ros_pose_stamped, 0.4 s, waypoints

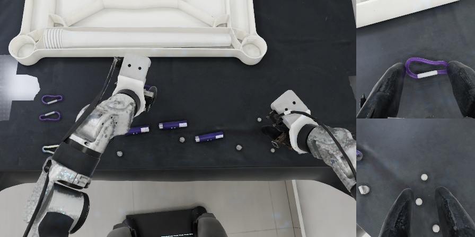R 298 -244 38, 47 33 -82, 57 -82 0, 22. L 411 28 42, 58 -23 -78, -37 -93 0, 46. Camera 149 -8 719, 26 -5 -96, -11 -99 3
right_pose: {position: {x: 0.2981, y: -0.2438, z: 0.0380}, orientation: {x: -0.910, y: -0.286, z: -0.285, w: 0.090}}
right_gripper: {position: 0.0217}
left_pose: {position: {x: 0.4106, y: 0.0280, z: 0.0424}, orientation: {x: 0.927, y: -0.175, z: 0.326, w: 0.064}}
left_gripper: {position: 0.0465}

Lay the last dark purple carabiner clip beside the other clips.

right_pose: {position: {x: 0.2981, y: -0.2436, z: 0.0380}, orientation: {x: -0.911, y: -0.286, z: -0.284, w: 0.089}}
right_gripper: {position: 0.0219}
left_pose: {position: {x: 0.3583, y: 0.1776, z: 0.0517}, orientation: {x: 0.941, y: -0.065, z: 0.331, w: 0.022}}
left_gripper: {position: 0.0401}
